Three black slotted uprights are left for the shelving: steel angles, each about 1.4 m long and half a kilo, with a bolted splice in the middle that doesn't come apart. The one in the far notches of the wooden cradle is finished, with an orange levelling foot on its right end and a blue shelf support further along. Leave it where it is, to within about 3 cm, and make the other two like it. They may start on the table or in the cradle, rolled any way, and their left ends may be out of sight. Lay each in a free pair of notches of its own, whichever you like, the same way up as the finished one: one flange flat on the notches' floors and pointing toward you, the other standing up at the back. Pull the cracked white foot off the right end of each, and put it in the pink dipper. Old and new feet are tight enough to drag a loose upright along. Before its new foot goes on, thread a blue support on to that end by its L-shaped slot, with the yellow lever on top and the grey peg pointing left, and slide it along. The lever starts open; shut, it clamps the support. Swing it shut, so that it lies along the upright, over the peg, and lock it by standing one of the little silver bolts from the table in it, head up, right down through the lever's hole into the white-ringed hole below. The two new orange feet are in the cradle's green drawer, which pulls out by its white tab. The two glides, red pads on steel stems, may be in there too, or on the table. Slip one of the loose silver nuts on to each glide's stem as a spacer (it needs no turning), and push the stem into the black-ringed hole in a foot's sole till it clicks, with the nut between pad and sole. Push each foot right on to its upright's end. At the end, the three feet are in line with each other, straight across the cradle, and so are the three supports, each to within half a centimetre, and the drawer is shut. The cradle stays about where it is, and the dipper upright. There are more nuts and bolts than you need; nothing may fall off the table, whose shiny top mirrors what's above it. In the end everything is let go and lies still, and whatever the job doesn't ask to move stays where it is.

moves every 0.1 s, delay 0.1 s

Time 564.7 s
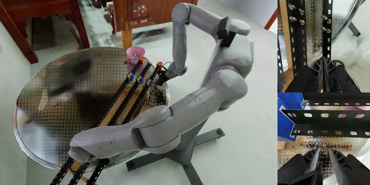C552 R531727450451585521540500591025e561603471 L451711301503600505592499461002e514603297

R493510504
R495507502
R497506500
R499506499
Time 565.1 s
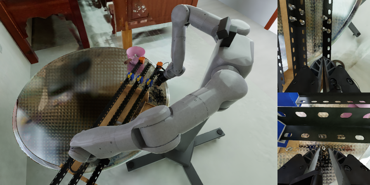C552 R529730451451585522541500591025e561605471 L451711301503600505592499461002e514603297

R499507499
R500505499
R500504499e504506504
R500505499e504507504
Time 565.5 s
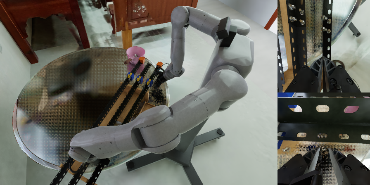C552 R528732451451585521540500592025e561607471 L451711301503600505592499461002e514603297

R500506501
R500505500
R500502499
R500501498
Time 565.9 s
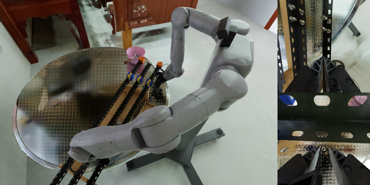C552 R528733452451585522541500591025e562608472 L451711301503600505592499461002e514603297

R500501498500499500476
R501501498500499499476
R501501499500499499490
R501500500500500500490
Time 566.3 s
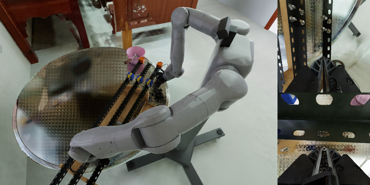C552 R528733452451585521540500592011e562608472 L451711301503600505592499461002e514603297

R501500500500500500490
R501501499
R501501499
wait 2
R505488496
R510475493
R503476481498496498490
